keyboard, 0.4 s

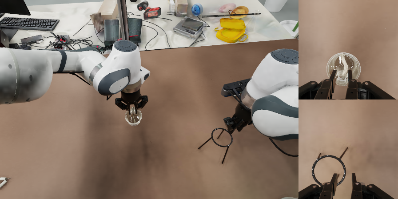R 317 641 342, 0 100 -1, 96 0 27, 30. L -77 706 468, -1 100 -1, 99 1 12, 24. Camera 811, 0 80 60, 100 1 0

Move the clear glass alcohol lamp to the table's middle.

R> f30 s3 L> f17 x24
